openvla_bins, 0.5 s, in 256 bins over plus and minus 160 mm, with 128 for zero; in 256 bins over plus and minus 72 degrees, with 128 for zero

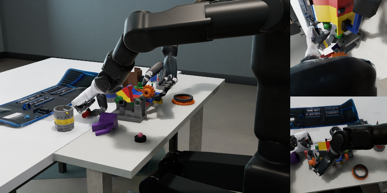R 12 -20 1256, -79 61 -8, 61 79 0, 44, tips -33 82 169, -36 145 179, -33 94 115, -52 95 113, -70 99 108. L -175 59 1327, 19 74 64, -88 -17 45, 36, tips 3 87 165, 5 145 178, 14 99 111, 32 102 111, 50 107 111. Camera 466, 0 -95 -30

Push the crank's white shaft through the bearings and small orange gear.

128 128 128 128 128 128 0 128 128 128 128 128 128 128 128 128 128 128 128 128 128 128 129 129 128 128 128 128 0 128 133 127 128 120 126 128 128 128 128 128 128 128 128 128
